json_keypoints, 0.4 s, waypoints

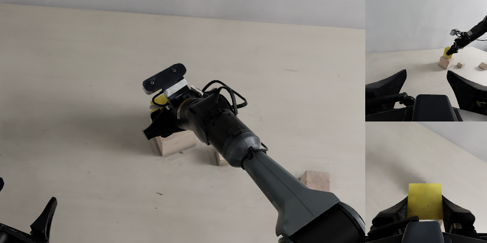R 400 28 130, 41 34 -84, 64 -77 0, 59. L 179 255 195, 94 -22 -27, -23 -97 2, 99. Camera 6 -38 944, 42 5 -91, 11 -99 0
{"right": {"points": [350.5, -12.8, 231.1, 374.8, 58.8, 129.8, 425.0, -2.3, 129.5]}, "left": {"points": [66.6, 282.4, 227.5, 165.3, 197.4, 195.8, 192.5, 313.5, 193.9]}}

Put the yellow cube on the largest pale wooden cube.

{"right": {"points": [351.0, -14.8, 219.1, 379.9, 51.4, 117.9, 421.1, 0.9, 117.6]}, "left": {"points": [67.1, 282.5, 228.9, 165.1, 197.0, 196.5, 192.9, 313.2, 194.2]}}
